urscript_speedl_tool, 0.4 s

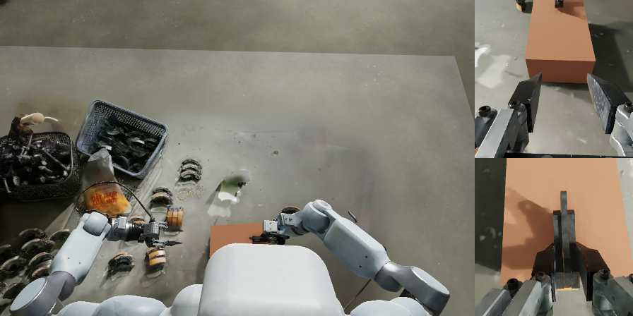R 86 1359 347, -53 85 -2, -4 -1 100, 19. L -213 1297 337, 88 47 2, 2 0 -100, 42. Camera 1442, -1 89 45, 100 1 0

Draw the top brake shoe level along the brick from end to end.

speedl(in_tool([-0.043, 0.001, -0.046, 0.00, 0.01, 0.00]), a=5) # right
rq_move(255) # right
speedl(in_tool([0.000, 0.000, 0.000, 0.00, 0.00, 0.00]), a=5) # left
rq_move(149) # left
